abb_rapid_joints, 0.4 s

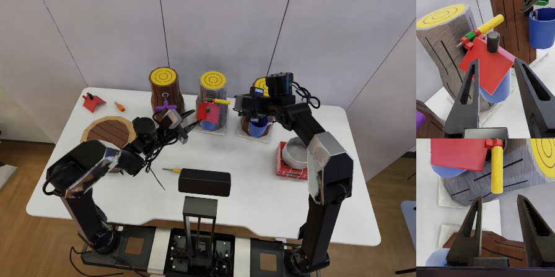R joints 22 113 -102 25 29 -68, 416 -71 229, 48 71 -52, 76 -4 65, 36. L joints -31 101 -36 -66 -15 14, 357 64 208, 69 -72 -1, -70 -67 -25, 36. Camera -154 -17 865, 55 4 -83, 10 -99 3
T_ROB_R: MoveAbsJ [22.2,112.8,-101.5,25.0,29.3,-68.1], vmax, fine, tool0;
T_ROB_R: g_MoveTo 35.7;
T_ROB_L: MoveAbsJ [-31.3,100.7,-35.7,-65.7,-15.4,13.7], vmax, fine, tool0;
T_ROB_L: g_MoveTo 35.9;

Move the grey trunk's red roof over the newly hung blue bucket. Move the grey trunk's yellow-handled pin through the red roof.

T_ROB_R: MoveAbsJ [24.3,115.8,-102.2,21.7,27.2,-66.9], vmax, fine, tool0;
T_ROB_R: g_MoveTo 34.9;
T_ROB_L: MoveAbsJ [-32.5,104.6,-41.7,-63.7,-14.2,13.5], vmax, fine, tool0;
T_ROB_L: g_MoveTo 36.2;
